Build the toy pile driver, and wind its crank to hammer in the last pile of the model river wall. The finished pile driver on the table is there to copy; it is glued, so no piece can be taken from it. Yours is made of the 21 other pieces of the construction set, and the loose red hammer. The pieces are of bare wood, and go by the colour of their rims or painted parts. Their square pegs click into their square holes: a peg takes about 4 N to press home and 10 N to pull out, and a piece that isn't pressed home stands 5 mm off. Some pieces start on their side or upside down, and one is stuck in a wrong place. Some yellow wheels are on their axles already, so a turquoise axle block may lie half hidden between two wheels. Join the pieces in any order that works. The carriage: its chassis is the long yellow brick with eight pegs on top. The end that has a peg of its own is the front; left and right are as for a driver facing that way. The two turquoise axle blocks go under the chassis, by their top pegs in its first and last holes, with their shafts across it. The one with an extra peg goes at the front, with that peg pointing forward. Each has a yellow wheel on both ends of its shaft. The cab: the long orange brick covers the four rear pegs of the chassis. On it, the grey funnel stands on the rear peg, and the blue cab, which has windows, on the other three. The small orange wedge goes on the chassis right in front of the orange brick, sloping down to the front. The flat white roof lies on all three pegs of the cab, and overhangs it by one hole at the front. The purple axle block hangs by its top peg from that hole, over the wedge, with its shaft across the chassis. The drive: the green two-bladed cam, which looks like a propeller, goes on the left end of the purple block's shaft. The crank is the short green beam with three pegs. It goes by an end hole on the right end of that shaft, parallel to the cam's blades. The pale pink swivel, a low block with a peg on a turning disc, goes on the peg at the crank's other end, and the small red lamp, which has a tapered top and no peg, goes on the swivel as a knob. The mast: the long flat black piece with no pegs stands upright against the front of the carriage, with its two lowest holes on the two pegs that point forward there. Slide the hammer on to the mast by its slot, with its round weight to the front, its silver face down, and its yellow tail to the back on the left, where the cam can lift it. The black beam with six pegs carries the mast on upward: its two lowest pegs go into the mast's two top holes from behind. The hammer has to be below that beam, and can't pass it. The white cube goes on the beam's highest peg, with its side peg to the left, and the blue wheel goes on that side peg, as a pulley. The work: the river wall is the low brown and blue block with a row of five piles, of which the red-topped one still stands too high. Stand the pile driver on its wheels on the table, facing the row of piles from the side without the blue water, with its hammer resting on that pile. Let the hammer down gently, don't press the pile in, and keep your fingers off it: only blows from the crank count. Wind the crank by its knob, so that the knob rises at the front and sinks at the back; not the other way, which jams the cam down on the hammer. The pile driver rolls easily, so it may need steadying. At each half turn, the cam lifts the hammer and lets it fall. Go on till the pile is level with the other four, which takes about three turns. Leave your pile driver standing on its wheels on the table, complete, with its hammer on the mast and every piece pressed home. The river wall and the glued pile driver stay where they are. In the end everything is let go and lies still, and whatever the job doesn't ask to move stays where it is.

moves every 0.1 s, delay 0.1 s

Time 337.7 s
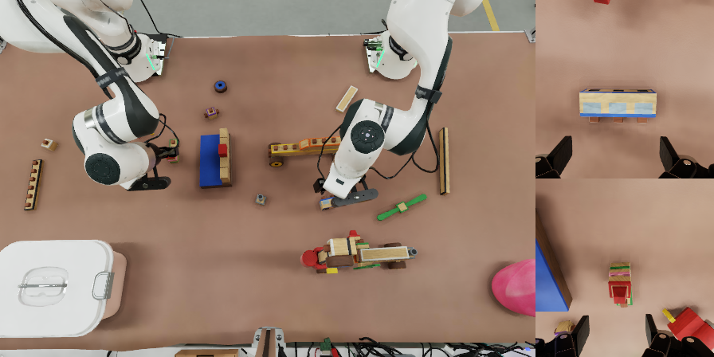C569 R403707359498585553400501494064e362580411 L545718325501600500402501480090e586585415

L501496502
L502497503
L502497503
L502497503
L501497503
L501497503
L501497503
L501497503
L502498504
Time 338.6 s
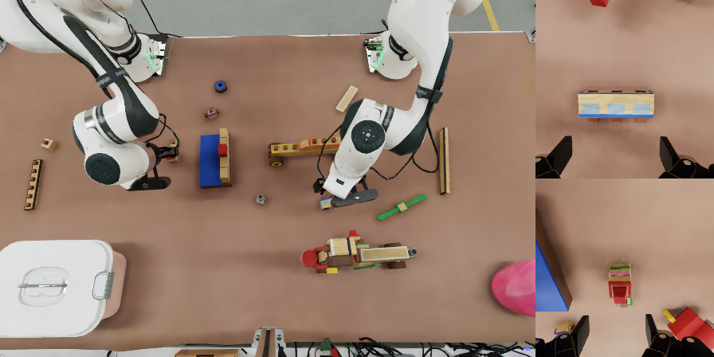C569 R403707359498585553400501494064e362580411 L545717325500600500402500480090e586585415

L502499504
L502504504
L501508502
L500511501
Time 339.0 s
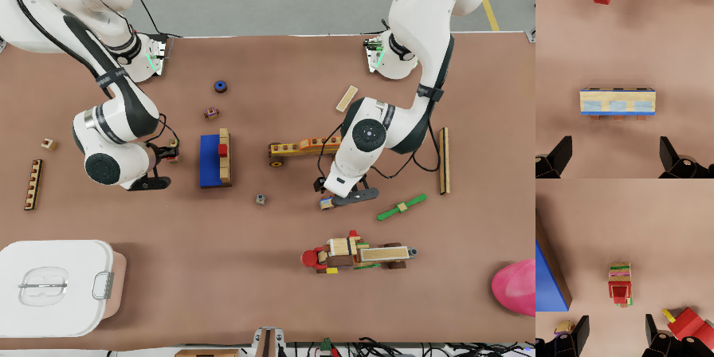C569 R403707359498585553400501494064e362580411 L545717326500600500402500480090e587584415

L500513499
L499514497
L499516495
L498518494
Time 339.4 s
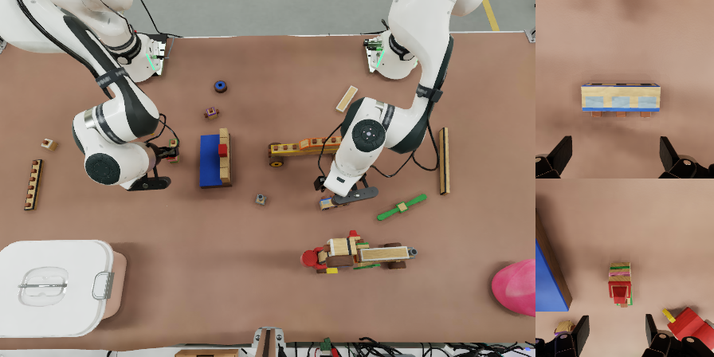C569 R403707359498585553400501494064e362580411 L546719327500600501402501480090e587584415

L498520493
L497522492
L497523491
L497524491
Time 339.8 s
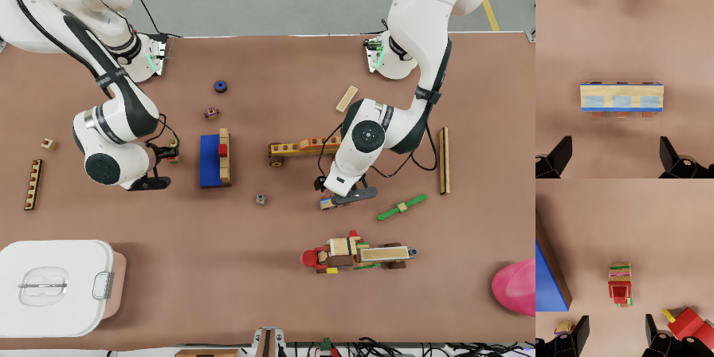C569 R403707359498585553400501494064e362580411 L546721328500600501402500480090e586585414

L497524491
L497523490
L497523490
L497522490
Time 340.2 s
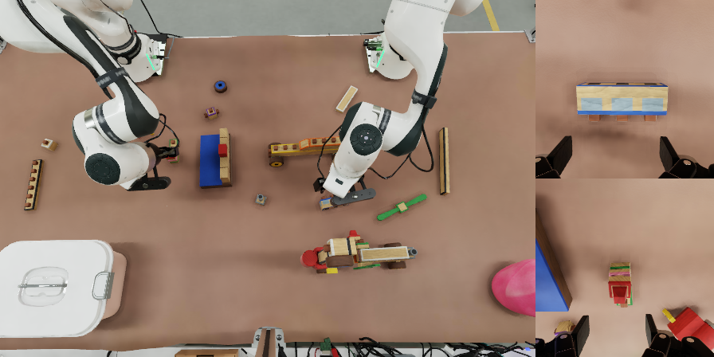C569 R403707359498585553400501494064e362580411 L546725328500600502402500480090e586586413

L496521490
L496520489
L496519489
L496518488
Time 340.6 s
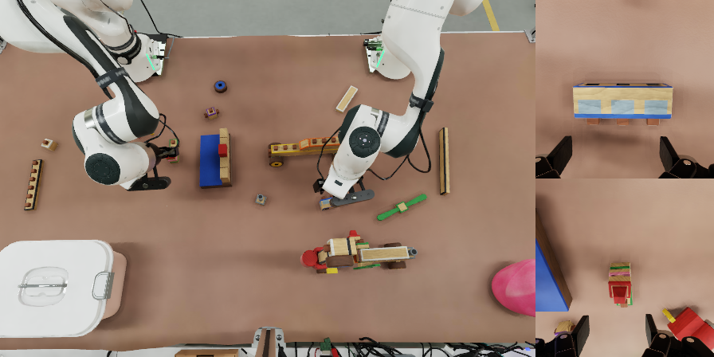C569 R403707359498585553400501494064e362580411 L546728329500600502402500480090e585588412

L496517486
L496515485
L496514484
L496513484
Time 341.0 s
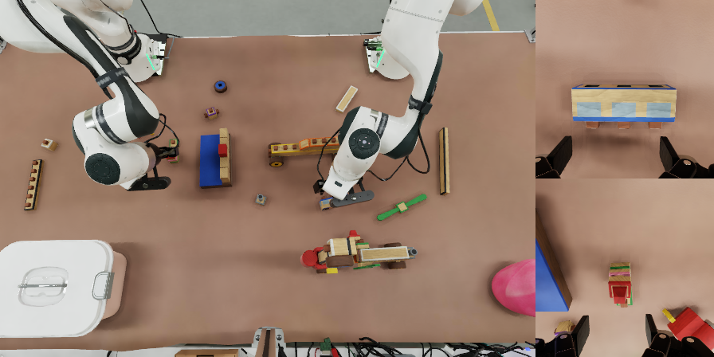C569 R403707359498585553400501494064e362580411 L546729328500600502402500480090e585589411

L495512485
L495512486
L495512487
L495512488
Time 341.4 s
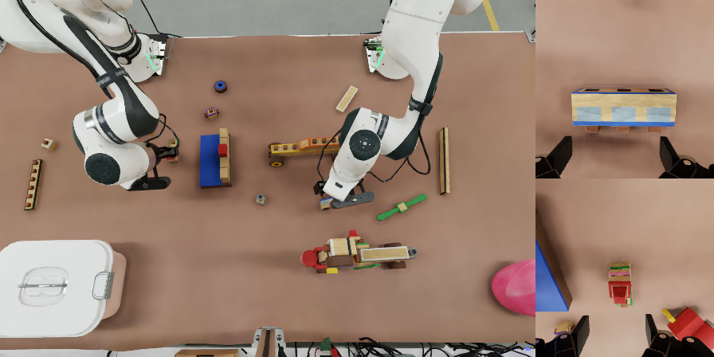C569 R403707359498585553400501494064e362580411 L547729327500600501402500480090e584589411

L495512488
L496511489
L497509492
L498505495
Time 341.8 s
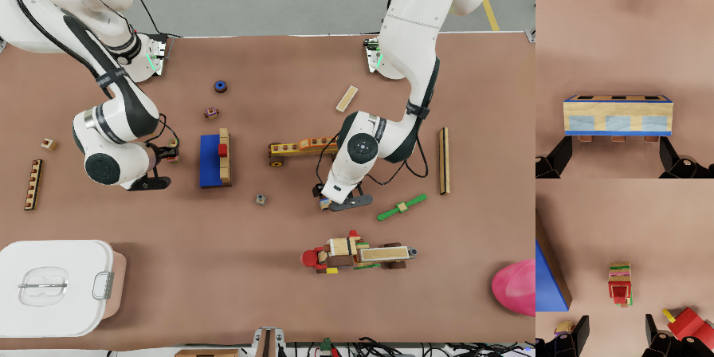C569 R403707359498585553400501494064e362580411 L546732325500600501402500480090e584591410

hold
L501497500
L501496502
L502496502
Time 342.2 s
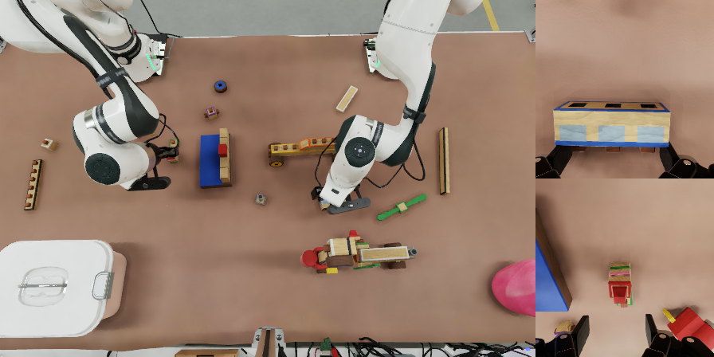C569 R403707359498585553400501494064e362580411 L545733324500600500402500480090e583593408

L502496503
L502496503
L502496503
L502496503
L502496503
L502497503
L502498504
L502499504
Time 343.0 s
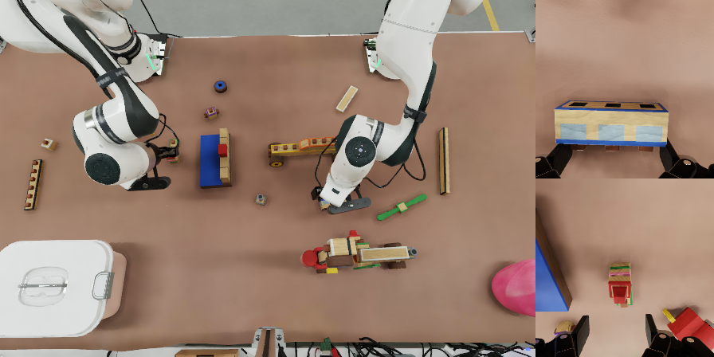C569 R403707359498585553400501494064e362580411 L545732324500600500402500480090e583593409

L502500503
L501500502
hold
hold
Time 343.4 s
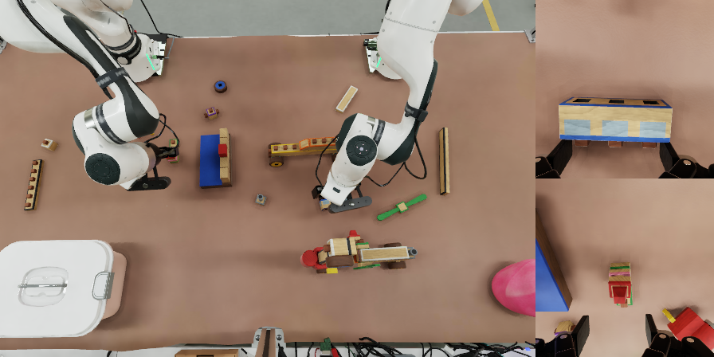C569 R403707359498585553400501494064e362580411 L545732325500600500402500480090e583592409

hold
hold
L500500499500500500460
L500500499500500500460
L500500499500500500460
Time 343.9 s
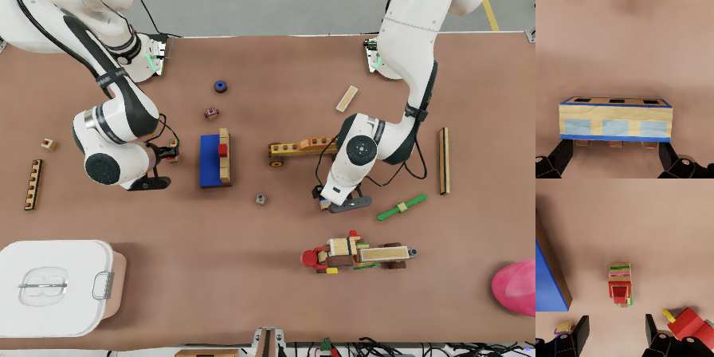C569 R403707359498585553400501494064e362580411 L545732325500600500402500480078e583592409

L500500499500500500460
L500500499500500500460
L500500499500500500460
hold
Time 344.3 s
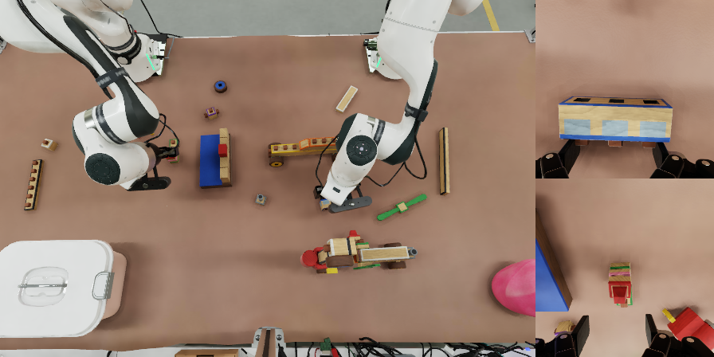C569 R403707359498585553400501494064e362580411 L546732325500600500402500480078e583592409

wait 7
L499496500
L499492500
L499485500
L500480500
L500476501499502499490
L501474502498504499490
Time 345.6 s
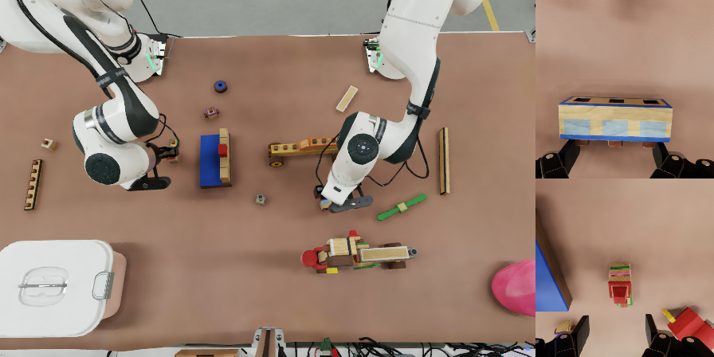C569 R403707359498585553400501494064e362580411 L545728324499600500402499480078e584590410

L502476504496509498490
L504479506495513497490
L505479508492518496490
L505477508490521495490
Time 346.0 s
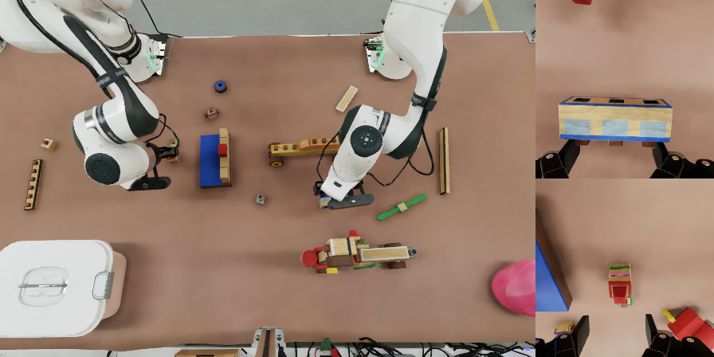C569 R403707359498585553400501494064e362580411 L544721323499600496400499490078e586586414

L504474510488524495490
L504471512488525495490
L503470513487526494490
L503469514487526494490
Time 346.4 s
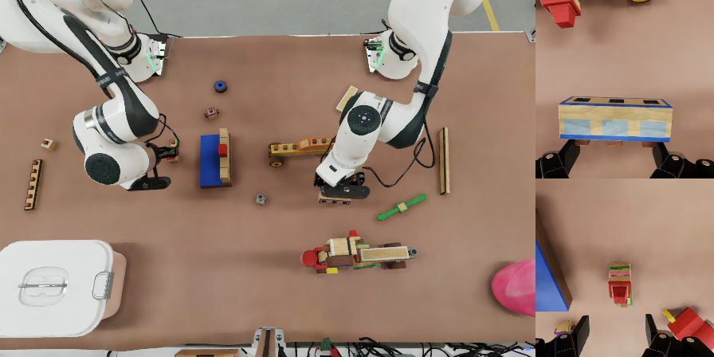C569 R403707359498585553400501494064e362580411 L544715324501599487401502511078e588581418

L503470515488526493490
L502470516488525493490
L501471516488525492490
L500471516488525492490
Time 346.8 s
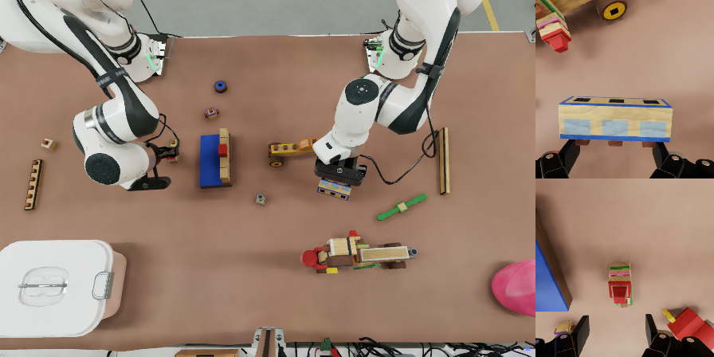C569 R403707359498585553400501494064e362580411 L544707327502597475407511535078e591575425

L499472516488526491490
L499472516488525491490
L499473517489525491490
L498473517489524491490
